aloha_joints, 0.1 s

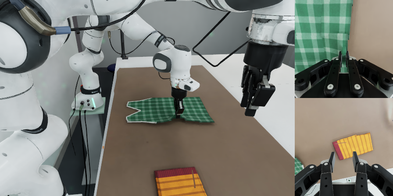R joints -25 5 24 -86 -3 90 16, 581 -418 340, 0 0 -100, -27 -96 0, 40. L joints -35 25 -10 -100 6 127 -43, 509 -27 49, 1 -3 -100, -2 -100 3, 12. Camera 297 -800 595, 7 87 -49, 100 -8 0
[-0.613, 0.436, -0.183, -1.737, 0.098, 2.210, -0.755, 0.14, -0.441, 0.088, 0.426, -1.497, -0.049, 1.573, 0.274, 0.45]

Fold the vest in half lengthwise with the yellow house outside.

[-0.522, 0.232, -0.199, -1.840, -0.031, 2.141, -0.593, 0.00, -0.441, 0.088, 0.426, -1.497, -0.049, 1.573, 0.274, 0.46]
